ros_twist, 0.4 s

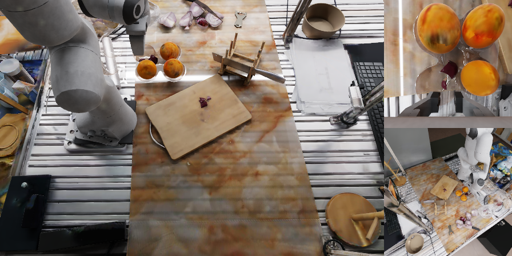R 283 -80 94, -17 7 -98, -98 -5 17, 21. Camera -375 -280 827, 40 1 -92, 0 -100 -1

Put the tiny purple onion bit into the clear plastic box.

twist: {linear: {x: -0.106, y: -0.238, z: 0.044}, angular: {x: -0.03, y: -0.17, z: 0.28}}
gripper: {position: 0.028}
